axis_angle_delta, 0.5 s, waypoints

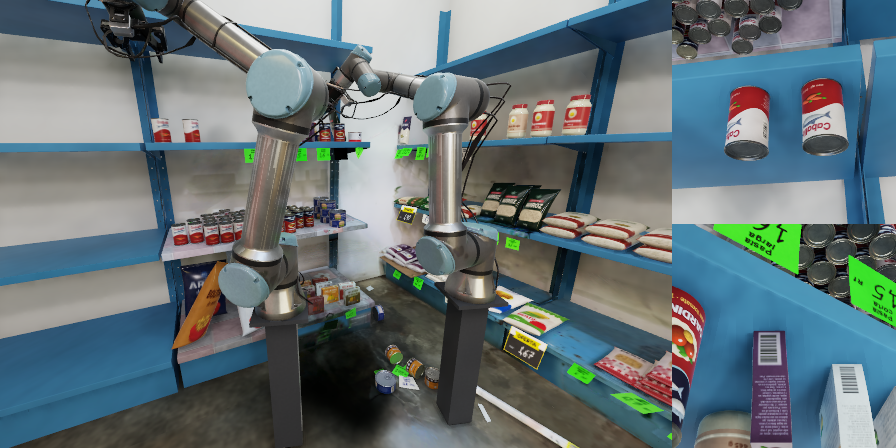R 533 158 929, 46 59 -66, -79 61 -1, 70. L 199 656 1051, 84 14 -53, -17 99 0, 66. Camera -771 231 794, 96 -12 -26, -13 -99 -1

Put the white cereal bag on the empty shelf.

right position: -10.9 2.6 -14.7; rotation: 0.68 0.03 0.73 4.5; gripper: 7.0
left position: 0.0 0.0 0.0; gripper: 6.6
